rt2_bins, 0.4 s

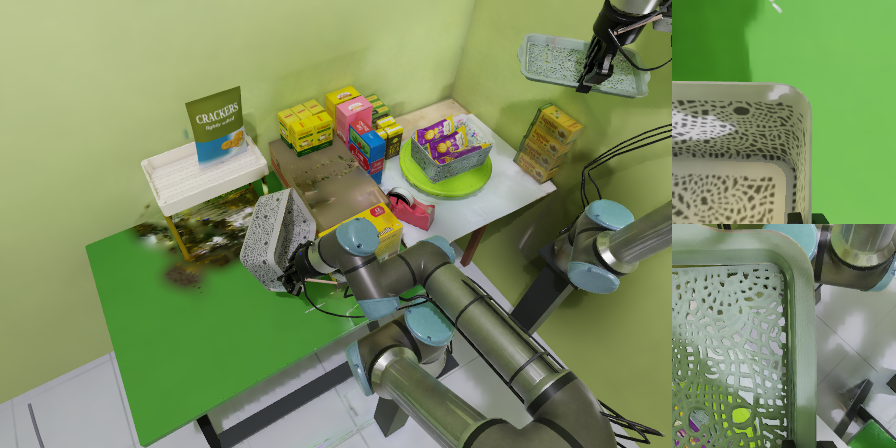R 138 -97 623, 8 -9 -99, -68 72 -13, 13. L 265 547 229, 43 41 -80, -77 63 -9, 4. Camera -256 701 1144, 52 -30 -80, -50 -87 0

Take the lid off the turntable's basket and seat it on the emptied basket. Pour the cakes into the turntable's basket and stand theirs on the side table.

0 128 128 128 128 128 128 255 105 135 120 127 133 143 254
